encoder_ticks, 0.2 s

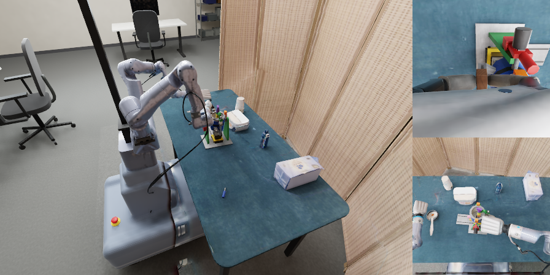R joints 105 -62 -49 -108 -83 79 -18, 365 -48 222, 18 2 -98, 5 100 2, 12, tips -6 111 103, -24 127 132, -28 82 82, -48 88 81, -64 89 70. L joints -41 -87 -12 -69 31 55 73, 497 433 48, 3 47 -88, 100 -6 0, 35, tips -16 104 110, -2 134 136, 8 89 66, 27 85 67, 45 85 61. Camera 66 -923 873, 24 73 -65, 95 -32 -1
3240,1344,1489,823,1105,2946,1844,12,-6,111,103,-24,127,132,-28,82,82,-48,88,81,-64,89,70,1585,1062,1908,1259,2404,2678,2882,35,-16,104,110,-2,134,136,8,89,66,27,85,67,45,85,61

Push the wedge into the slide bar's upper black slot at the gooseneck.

3240,1344,1489,823,1105,2946,1844,0,-6,111,103,-24,127,132,-28,82,82,-48,88,81,-64,89,70,1590,1042,1912,1287,2408,2684,2881,33,-16,104,110,-2,134,136,8,89,66,27,85,67,45,85,61
